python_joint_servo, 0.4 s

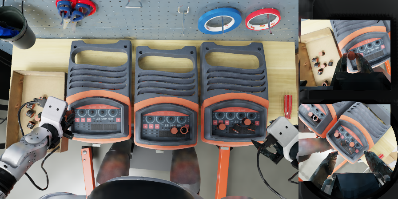R joints -8 -110 68 -5 62 -27 19, 142 -298 158, 36 39 -85, 73 -69 -1, 69. L joints 24 77 -7 -23 -67 21 6, 177 246 132, 48 -17 -86, -32 -95 1, 20. Camera 153 0 855, 10 2 -99, 3 -100 -2
right.servo_j([-0.132, -1.918, 1.180, -0.092, 1.084, -0.465, 0.340])
right.gripper.move(0.069)
left.servo_j([0.418, 1.350, -0.127, -0.399, -1.178, 0.360, 0.103])
left.gripper.move(0.020)

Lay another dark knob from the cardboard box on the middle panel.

right.gripper.move(0.070)
left.servo_j([0.255, 1.264, -0.313, -0.623, -1.104, 0.512, 0.297])
left.gripper.move(0.016)
